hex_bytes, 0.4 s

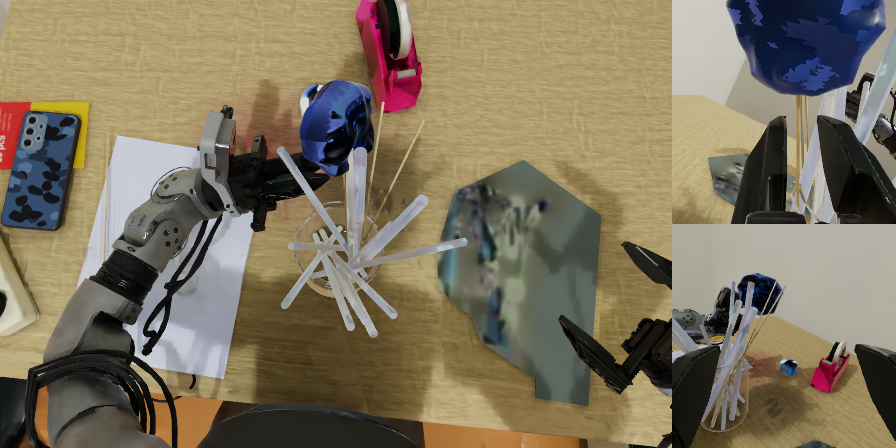R 252 432 33, -73 -10 67, 68 -7 73, 82. L 3 502 160, 92 -38 8, -10 -42 -90, 18. Camera 701, 4 98 20, 100 -4 0

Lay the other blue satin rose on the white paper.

8008008008008008000008078028EA800801800C77
